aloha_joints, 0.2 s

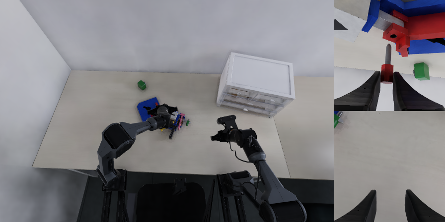R joints 3 58 -35 4 49 -5, 209 -249 162, 37 9 -93, 23 -97 -1, 31. L joints -51 111 -65 66 39 73, 387 67 111, 70 10 -70, -16 99 -3, 13. Camera -93 13 992, 46 2 -89, 3 -100 -1
[-0.888, 1.938, -1.128, 1.145, 0.684, 1.280, 0.13, 0.044, 1.017, -0.614, 0.067, 0.858, -0.093, 0.31]

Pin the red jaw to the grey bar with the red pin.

[-0.889, 1.940, -1.115, 1.155, 0.696, 1.278, 0.00, 0.044, 1.017, -0.614, 0.067, 0.858, -0.093, 0.31]
